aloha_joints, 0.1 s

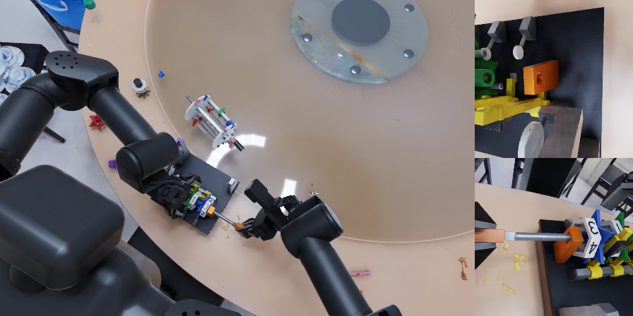R joints -56 -72 84 -121 -37 41 61, 224 -207 113, -45 47 -76, 86 1 -51, 14. L joints -76 23 -101 -125 -78 -68 -46, 218 -17 117, 13 -27 -95, 99 1 14, 100. Camera 162 -221 1010, 26 16 -95, 52 -85 0
[-1.318, 0.400, -1.756, -2.187, -1.368, -1.178, -0.795, 0.94, -0.974, -1.259, 1.467, -2.119, -0.640, 0.715, 1.063, 0.13]

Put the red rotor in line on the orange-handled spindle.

[-1.354, 0.419, -1.735, -2.225, -1.284, -1.183, -0.842, 0.94, -0.974, -1.259, 1.467, -2.119, -0.640, 0.715, 1.063, 0.00]
